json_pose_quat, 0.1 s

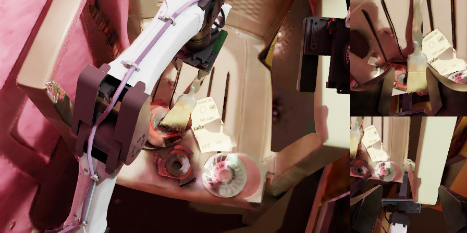R 279 -223 322, 48 2 -88, 2 -100 -1, 87. L 406 -5 116, 18 -6 -98, -38 -92 -1, 49. Camera 13 1 801, 37 3 -93, 7 -100 0
{"right": {"position": [0.279, -0.223, 0.322], "rotation": [0.006, -0.969, -0.008, -0.248], "gripper": 0.087}, "left": {"position": [0.406, -0.005, 0.116], "rotation": [0.011, 0.976, -0.195, 0.094], "gripper": 0.049}}

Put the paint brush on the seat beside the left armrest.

{"left": {"position": [0.399, -0.012, 0.097], "rotation": [0.014, 0.973, -0.222, 0.061], "gripper": 0.048}}
